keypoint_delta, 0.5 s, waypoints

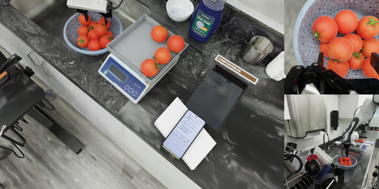R -154 673 645, -1 100 -1, -99 -1 15, 80. Camera 672, 5 91 41, 100 -6 0

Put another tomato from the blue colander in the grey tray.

R505554504498500505507501504
